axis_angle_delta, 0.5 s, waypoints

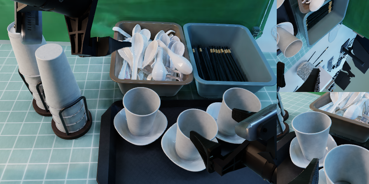R 258 -118 166, 81 47 -36, 50 -86 1, 99. L 328 63 358, 58 -60 -56, 70 0 72, 95. Camera 13 39 526, 67 -1 -74, 0 -100 2

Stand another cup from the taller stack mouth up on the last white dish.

done
